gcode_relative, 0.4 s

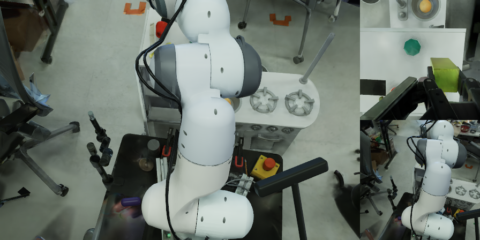R 669 126 164, 3 -10 -99, -99 -11 -2, 30. Camera -190 7 1106, 45 8 -89, 17 -98 0

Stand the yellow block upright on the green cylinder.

G91 G1 X18.9 Y-9.2 Z-39.1 A-0.1 B0.1 C-0.3 S0.6
